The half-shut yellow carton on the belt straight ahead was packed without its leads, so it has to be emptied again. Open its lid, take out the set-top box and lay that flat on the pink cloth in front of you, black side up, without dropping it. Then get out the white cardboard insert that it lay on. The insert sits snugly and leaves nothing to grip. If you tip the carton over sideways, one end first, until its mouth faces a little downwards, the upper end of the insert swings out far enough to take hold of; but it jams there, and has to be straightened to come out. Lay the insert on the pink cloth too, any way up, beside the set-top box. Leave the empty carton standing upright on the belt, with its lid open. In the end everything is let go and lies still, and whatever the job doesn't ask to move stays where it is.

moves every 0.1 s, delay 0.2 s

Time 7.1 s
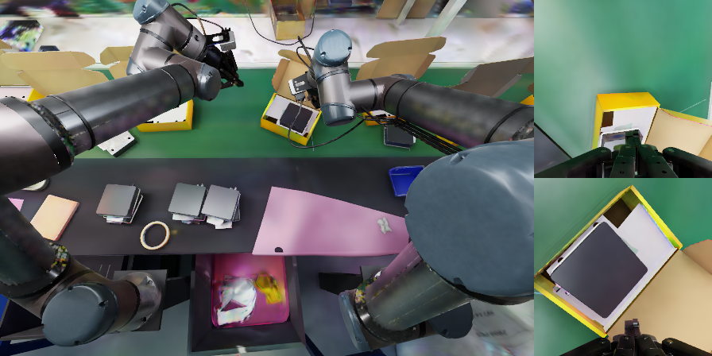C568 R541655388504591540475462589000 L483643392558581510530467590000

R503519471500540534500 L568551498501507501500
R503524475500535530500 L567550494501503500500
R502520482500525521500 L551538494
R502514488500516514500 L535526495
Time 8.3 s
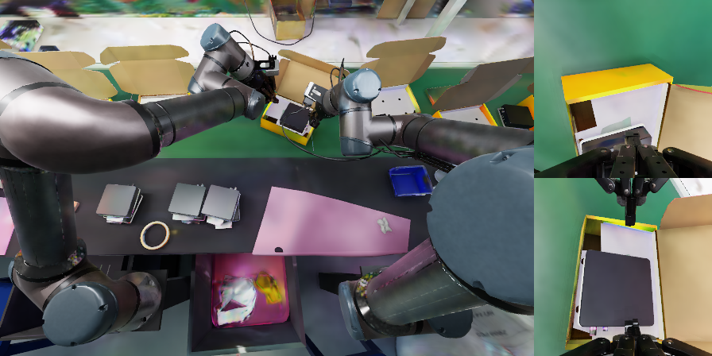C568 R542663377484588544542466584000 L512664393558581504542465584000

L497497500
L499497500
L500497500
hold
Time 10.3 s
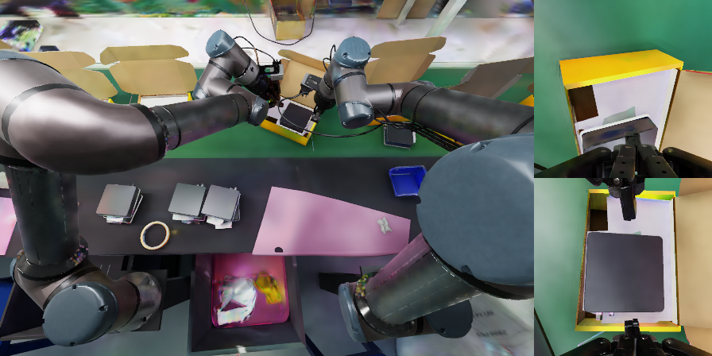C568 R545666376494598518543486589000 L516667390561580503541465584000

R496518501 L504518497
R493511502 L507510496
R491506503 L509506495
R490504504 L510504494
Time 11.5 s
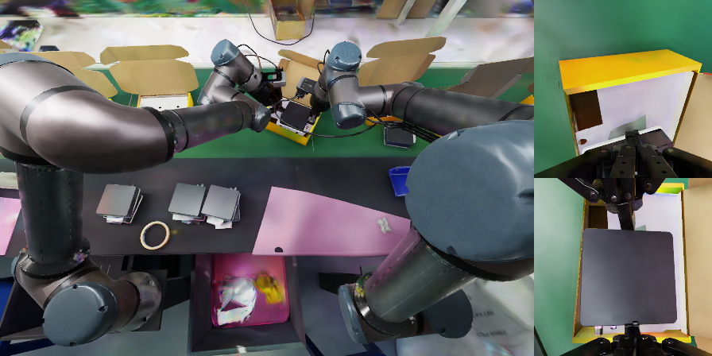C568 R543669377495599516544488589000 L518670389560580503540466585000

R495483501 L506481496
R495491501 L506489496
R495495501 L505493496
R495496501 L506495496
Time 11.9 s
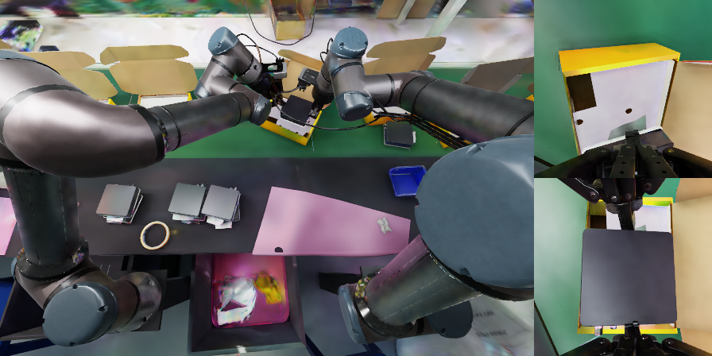C568 R543662377495599516544488589000 L518663389560580504540466585000

R495497501 L506495497
R495498501 L506496497
R495498501 L506496497
R495498501 L506496497
R494498481500497501500 L502496476500499499500
R493498461500495501500 L498496455500497499500
R491499442500493501500 L496497434500495499500
R489500431500491501500 L494498421500493499500
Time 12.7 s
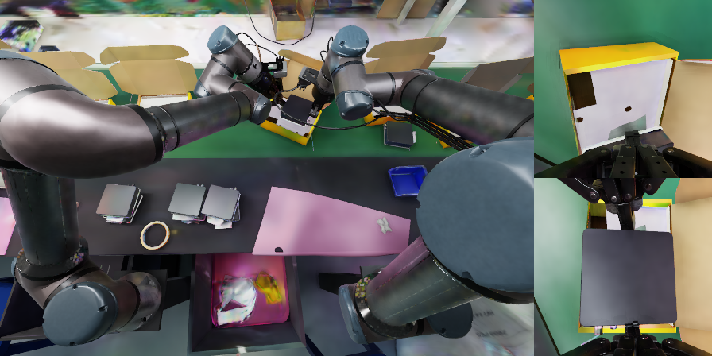C568 R543661376495599516544488589000 L518662388560580504540466585000

R488502424501491501500 L492499415500492499500
R488503421501490501500 L491501411500492499500
R487506419501490501500 L491503409500492499500
R487508418500490501500 L491505408500492499500
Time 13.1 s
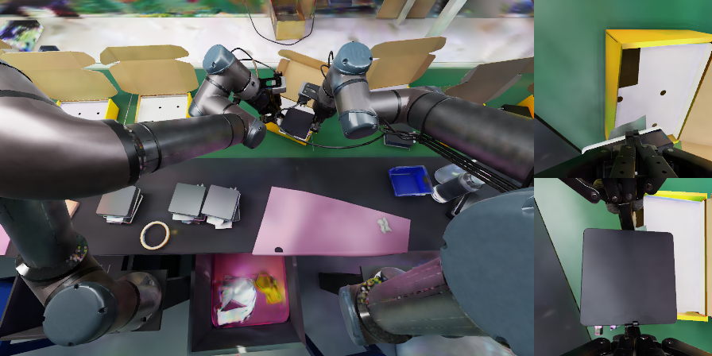C568 R542661361495599515538488592000 L516662371560580507535466587000

R487510418500490501500 L491507407500492499500
R486512417500490502500 L491509407500491499500
R486513417500490502500 L491510407500491499500
R486514417500490502500 L491511407500491499500
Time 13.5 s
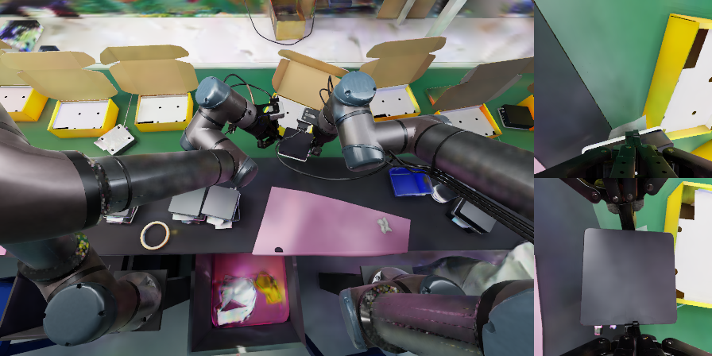C568 R541663341494599515531488594000 L514664350559580512528466590000

R486514417500490502500 L491511407500492499500
R486515417501490502500 L491511408500492499500
R486515418501490502500 L491510408500492499500
R486515418501490502500 L491510408501492499500
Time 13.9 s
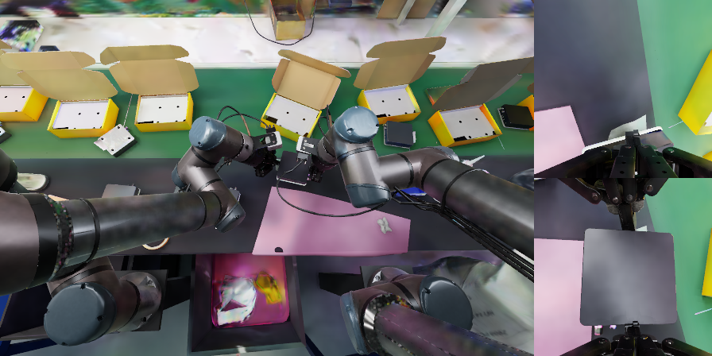C568 R539666321493599514523488597000 L511668327557580516521466592000

R486518422500490502500 L492513413501492499500
R487521425500491502500 L493517417501492498500
R489529444500493501500 L496525438500494498500
R491536462500495502500 L498532458500496498500
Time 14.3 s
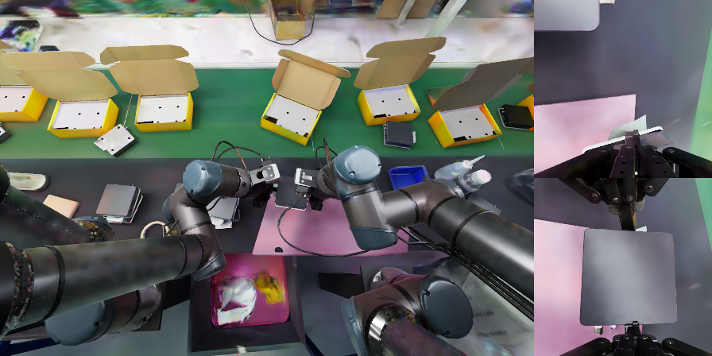C568 R537670301491599514515488598000 L509672305555581521514466593000

R493534478500497501500 L501530476
R495530488 L502526487
R495520494 L503516493
R496513496 L504509496
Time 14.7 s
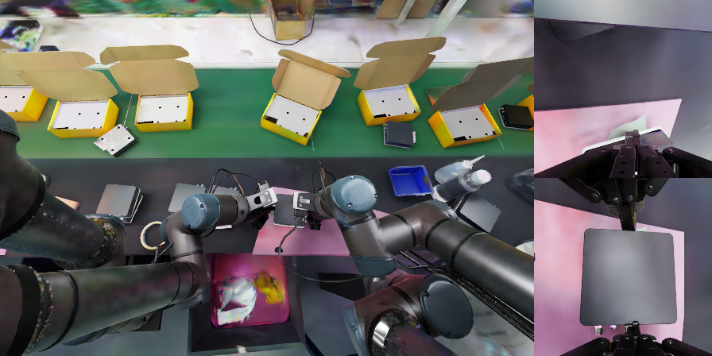C568 R535678291490599513511488599000 L507679294554581523510466594000

R496507498 L504503498
R500500500500500500500 L500500500
R500500500
R505499500
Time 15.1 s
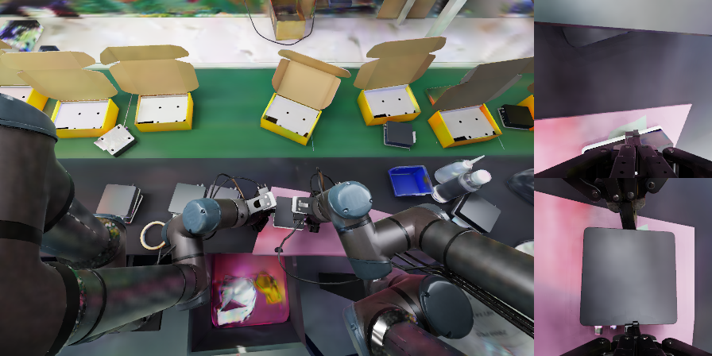C568 R535681290491599514511487599000 L507682293555580524509466593000

R505495501 L499499501
R504495501
R503496500
R502497500
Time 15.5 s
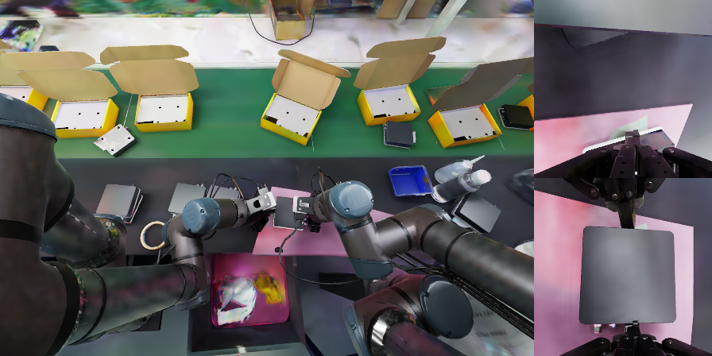C568 R536681290491599514510487599000 L507682293555580523510466594000

hold
hold
hold
hold
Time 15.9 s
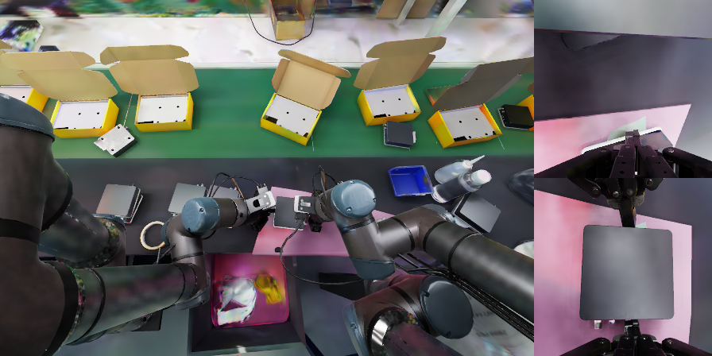C568 R537680290491599514510487599000 L507682293556580523510466593000

hold
R502493500 L497493500
R504486499 L495486500
R508461500 L492462501
R511438501 L490441503
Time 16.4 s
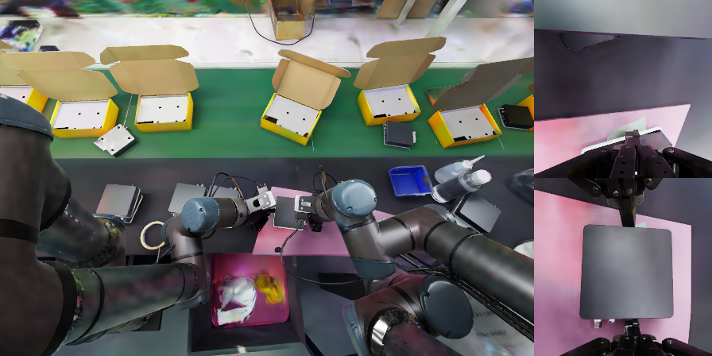C568 R537680290491599513511488599000 L507681293556580523510466593000

R523430517499499500522 L491438523499501505520
R534429532499498499522 L493441543498503509520
R545442551498498499522 L496459565497505514520
R554455565497497499521 L498475581496506517520
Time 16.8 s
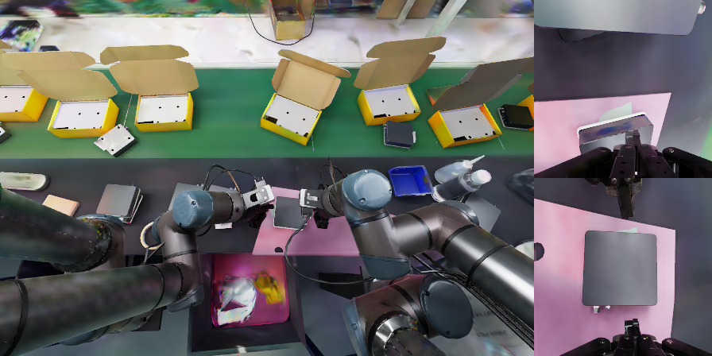C568 R540667292491599513510488599001 L505670295555581523511466594000

R559465574497497499507 L499488591495507519508
R562472580496497499500 L500496597494508521500
R563476583496496499500 L501502600494508521500
R564478584496496499500 L501505601493508522500
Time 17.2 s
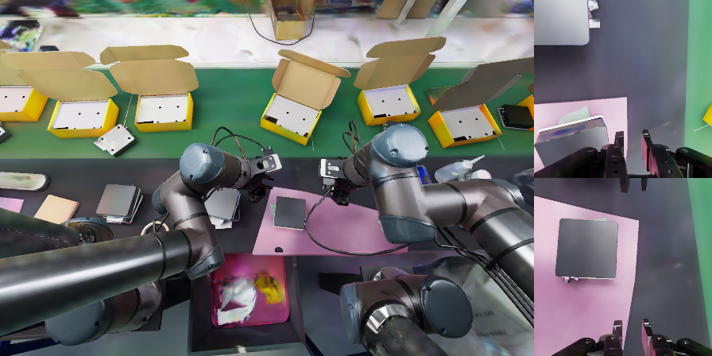C568 R551655306491599511508490599023 L505662313544588518519471594021

R565479585496496500500 L501506601493508522500
R565479585496496500500 L501507601493508522500
R565480585496496500500 L501507601494508522500
R565480585496497499500 L501507602494508522500
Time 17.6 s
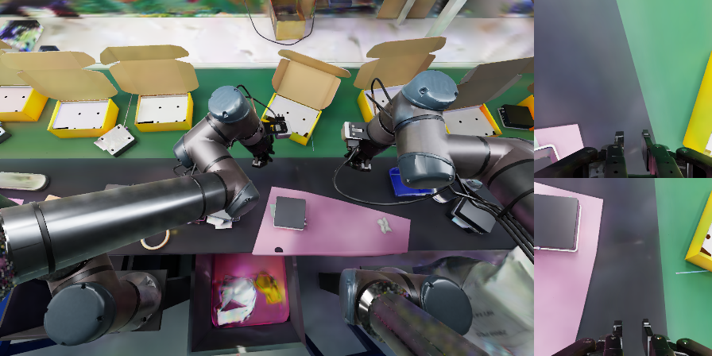C568 R566649327492599508505493600023 L505663337529595511530480593021

R565480585496497499500 L501507602494508522500
R565480585496497499500 L501507602494508521500
R565480585496496499500 L500506577495506516500
R564480585496496499500 L499505552496505511500
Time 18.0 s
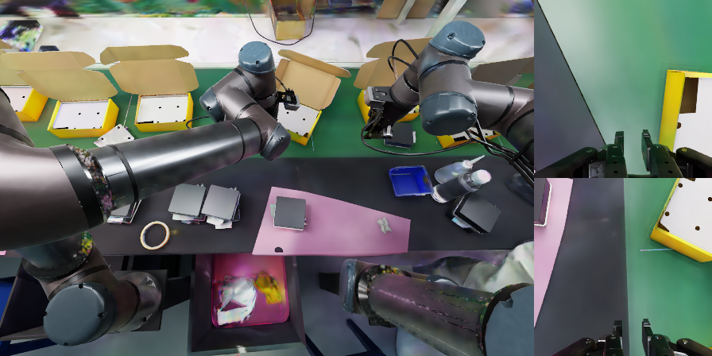C568 R581644347492600504502496600023 L506664361511599505539491592021

R549486564497497499500 L499504529498503506500
R533491544497498499500 L499504514499502503500
R519496525 L499503506
R510499512 L499503503
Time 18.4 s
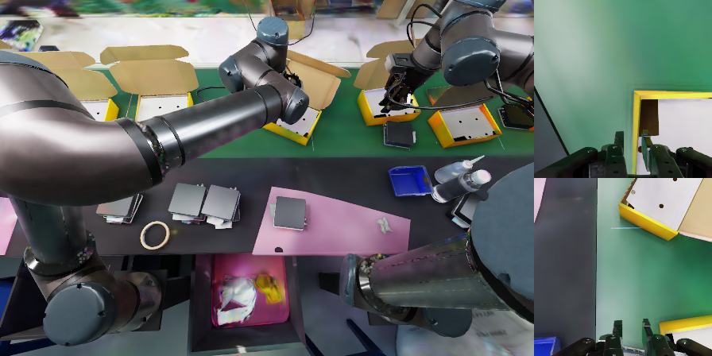C568 R595639367493600501499499600023 L506665376501600501543499590021

R505501506 L500503501
R502501502 L500502500
R501502501
hold
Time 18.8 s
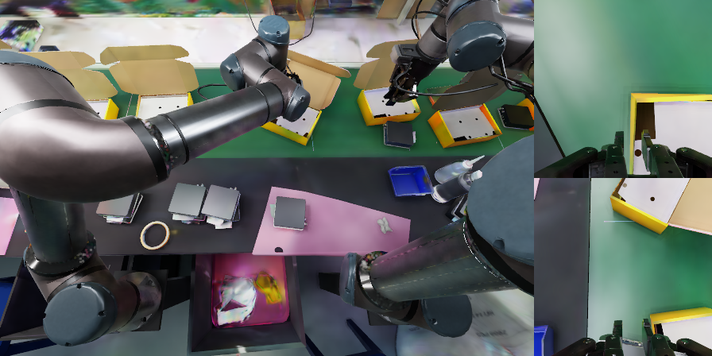C568 R599638371493600500498500600023 L506665378500600501544499590021

hold
hold
hold
hold
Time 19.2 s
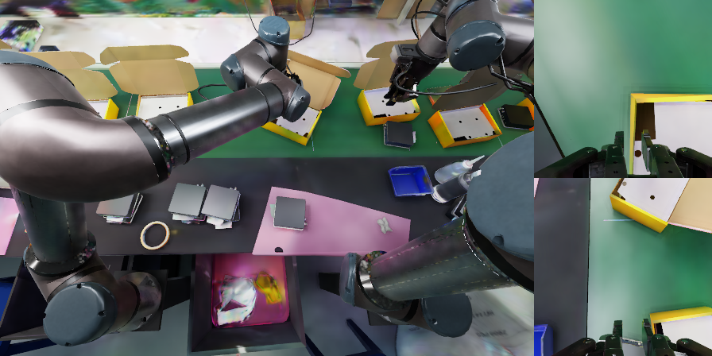C568 R599638372493600499498500600023 L505665378500600501544499590021

hold
hold
L500498500
hold
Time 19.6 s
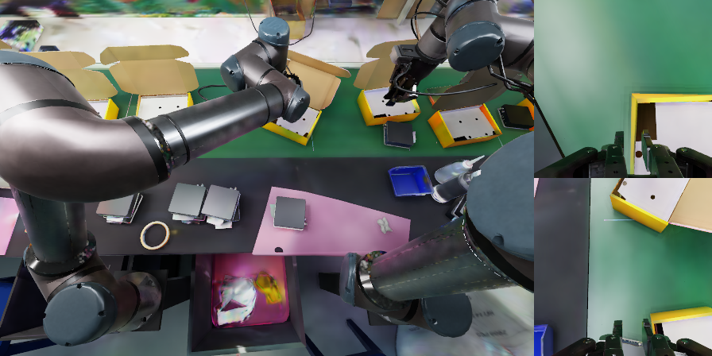C568 R599638372493600499498501600023 L505666378500600501544499590021

hold
hold
hold
hold
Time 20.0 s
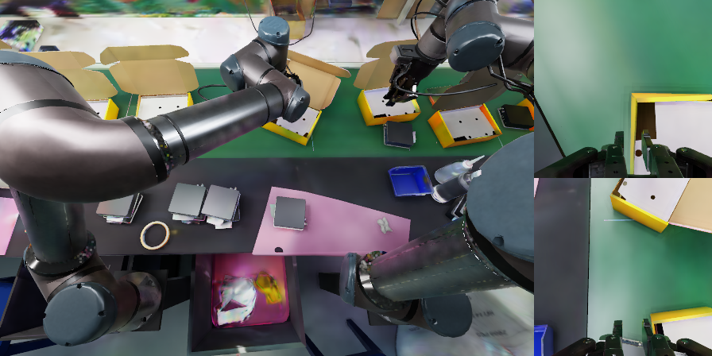C568 R599638371493600500498500600023 L506665378500600501544499590021

hold
L496515502
L491529504500502501500
L491537504
L492542503
L495539502
L497536501
L498530501
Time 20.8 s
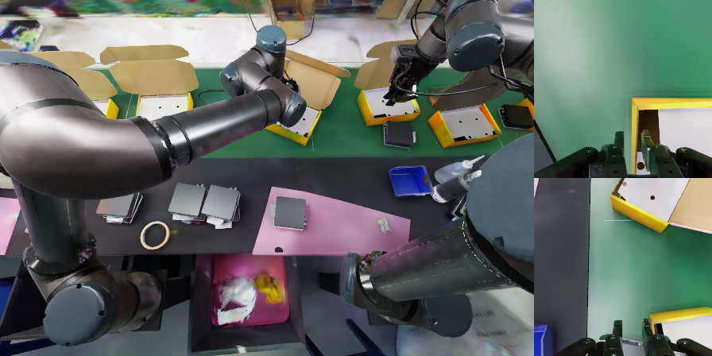C568 R599638372493600500498500600023 L504672378500600501545499589021

L499524500
L499516501
L500510501
L501506503499500500480
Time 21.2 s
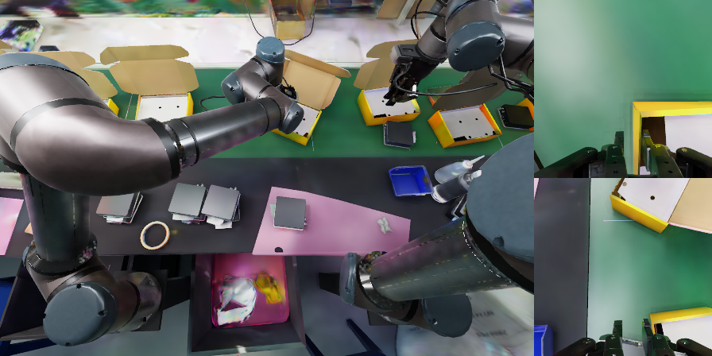C568 R599638372493600500498500600023 L504679379500600501545499589021

L501504503499500500480
L501502504499500500480
L501502503
L500502502500500500492
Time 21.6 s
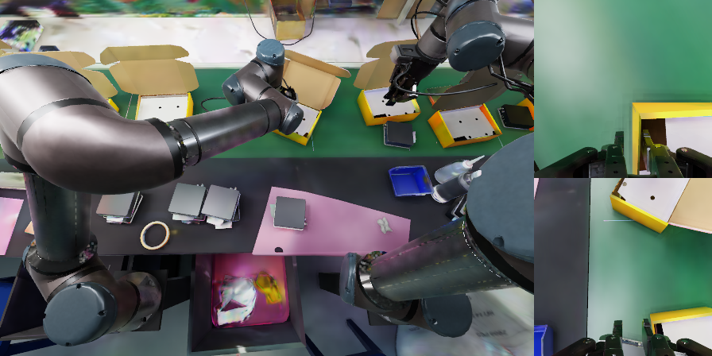C568 R599638372493600500498500600023 L504680379500600501545499589015

L500502501
L500502501
L500502500
L500502500
L500502500
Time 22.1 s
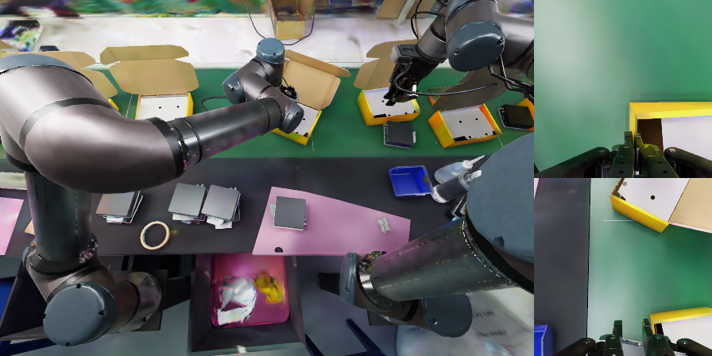C568 R599638372493600500498500600023 L504680380500600501545499589003

L500502500
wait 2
L500486499498499497497
L500470499497499494497
L502451497494494483497
L505433496493489473497
L508425495491483463497
L508423494490479457497
